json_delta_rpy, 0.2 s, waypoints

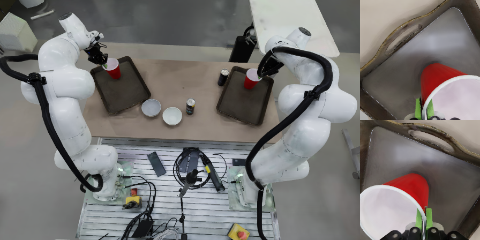R 582 -469 107, -1 22 -98, 0 -98 -22, 6. L 612 505 104, -1 -23 -97, 1 -97 23, 5. Camera -208 14 1062, 44 0 -90, 4 -100 2

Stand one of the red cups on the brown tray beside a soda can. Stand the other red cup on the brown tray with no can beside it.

{"right": {"position": {"x": 1.0, "y": 1.6, "z": -5.6}, "rotation": {"roll": 0.2, "pitch": -0.4, "yaw": 0.1}}, "left": {"position": {"x": 0.6, "y": -0.5, "z": -7.8}, "rotation": {"roll": -0.2, "pitch": -0.4, "yaw": 0.0}, "grip": 0.07}}
